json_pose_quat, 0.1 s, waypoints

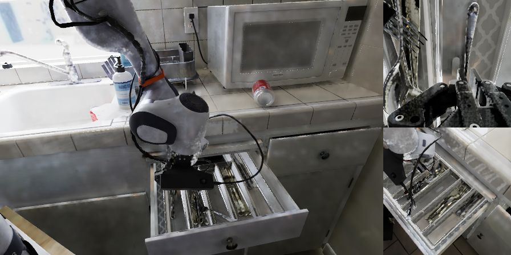R 395 -108 -200, 2 27 -96, -59 78 21, 13. Camera 13 -414 311, 75 44 -50, 48 -87 -4
{"arm": {"position": [0.395, -0.108, -0.200], "rotation": [0.052, -0.308, 0.941, 0.126], "gripper": 0.013}}

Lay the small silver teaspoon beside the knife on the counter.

{"arm": {"position": [0.395, -0.106, -0.205], "rotation": [0.053, -0.308, 0.941, 0.126]}}
